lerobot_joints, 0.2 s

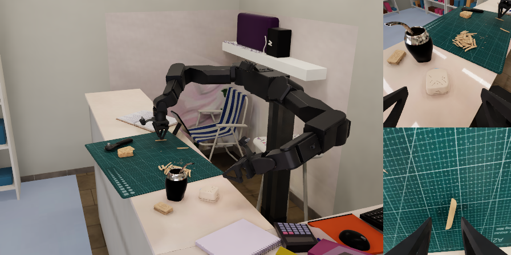R joints -86 31 100 -92 -108 -60 64, 485 -159 29, 1 1 -100, 0 -100 -1, 39. L joints 31 -82 -37 65 64 -69 -2, 397 493 126, 58 -69 -43, -77 -64 0, 99. Camera 982 1689 772, -32 -88 -34, -94 34 0
{"right_j1.pos": -85.5, "right_j2.pos": 30.8, "right_j3.pos": 99.8, "right_j4.pos": -91.8, "right_j5.pos": -108.1, "right_j6.pos": -59.5, "right_j7.pos": 63.9, "right_grip.pos": 39, "left_j1.pos": 31.0, "left_j2.pos": -82.2, "left_j3.pos": -37.0, "left_j4.pos": 64.5, "left_j5.pos": 64.4, "left_j6.pos": -69.4, "left_j7.pos": -2.1, "left_grip.pos": 99}

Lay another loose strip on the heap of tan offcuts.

{"right_j1.pos": -83.9, "right_j2.pos": 30.7, "right_j3.pos": 100.1, "right_j4.pos": -90.4, "right_j5.pos": -108.0, "right_j6.pos": -59.1, "right_j7.pos": 63.1, "right_grip.pos": 41, "left_j1.pos": 31.0, "left_j2.pos": -82.2, "left_j3.pos": -37.0, "left_j4.pos": 64.5, "left_j5.pos": 64.4, "left_j6.pos": -69.4, "left_j7.pos": -2.1, "left_grip.pos": 100}
